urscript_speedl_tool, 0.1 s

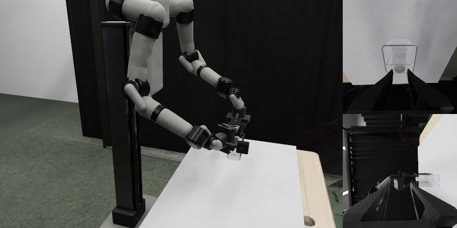R 258 457 1031, 72 0 70, -1 100 1, 49. L 306 541 1206, 0 100 0, -94 0 35, 34. Base. Camera 644, 0 34 94, 100 0 0

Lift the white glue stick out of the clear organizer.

speedl(in_tool([0.000, 0.000, 0.000, 0.00, 0.00, 0.00]), a=5) # right
rq_move(113) # right
speedl(in_tool([-0.005, 0.007, 0.000, -0.02, -0.01, 0.01]), a=5) # left
rq_move(159) # left
set_base([0.000, 0.000, 0.00])
